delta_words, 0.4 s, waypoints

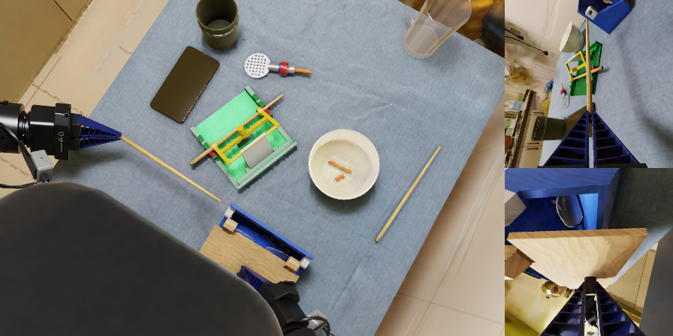R -15 811 -52, -38 66 65, -49 45 -75, 15. L -256 816 199, 94 34 -4, -31 81 -49, 6. Camera 904, 0 99 17, 100 0 0

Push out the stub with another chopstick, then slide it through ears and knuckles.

R left 2 down 4 tipaway 0 close 15 L left 4 down 2 near 8 tipaway 0 close 6
